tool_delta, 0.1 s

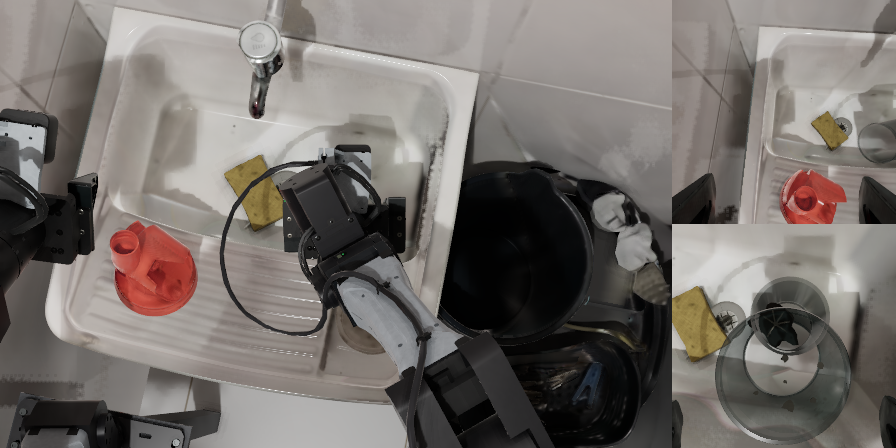R 11 1080 224, 1 88 48, 100 -1 1, 98. L -268 804 196, 9 76 65, 99 0 -13, 72. Camera 1073, 0 98 19, 100 0 0

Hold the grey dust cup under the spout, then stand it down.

R516495519504502499501 L500500500500500500501
